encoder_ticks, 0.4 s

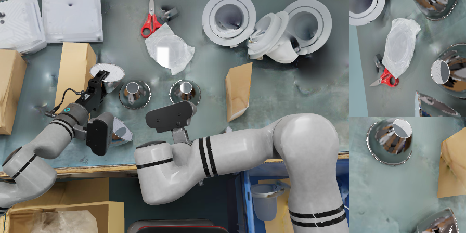R joints 108 90 -147 -90 -88 -103 -94, 291 -101 100, 26 -40 -88, 16 -88 44, 63. L joints -19 -84 109 118 151 59 -124, 458 184 81, 75 -26 -61, -58 19 -79, 55. Camera 152 1 864, 27 -1 -96, 0 -100 1
3279,3077,379,1024,1045,873,983,63,1833,1088,3283,3396,3762,2722,631,55

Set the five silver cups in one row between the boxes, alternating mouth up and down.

3279,3079,379,1025,1048,870,978,64,1851,1008,3315,3361,3867,2697,622,52
